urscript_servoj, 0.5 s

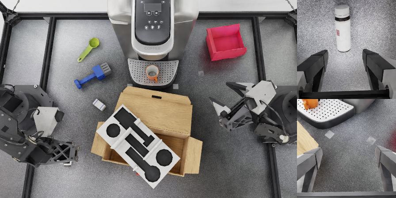R joints 36 -19 64 -71 68 131, 44 -201 151, 67 56 -49, 63 -77 -1, 67. L joints -38 -17 53 -2 53 -126, -139 290 80, -2 -2 -100, -3 -100 2, 43. Camera -165 1 815, 27 2 -96, 1 -100 -2
servoj([0.6285, -0.3260, 1.1179, -1.2404, 1.1848, 2.2885]) # right
rq_move(16) # right
servoj([-0.6697, -0.2979, 0.9210, -0.0266, 0.9222, -2.1926]) # left
rq_move(101) # left

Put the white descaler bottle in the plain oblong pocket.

servoj([0.6288, -0.3261, 1.1148, -1.2404, 1.1848, 2.2900]) # right
rq_move(13) # right
servoj([-0.6754, -0.2781, 0.9269, -0.0301, 0.9202, -2.1960]) # left
rq_move(98) # left
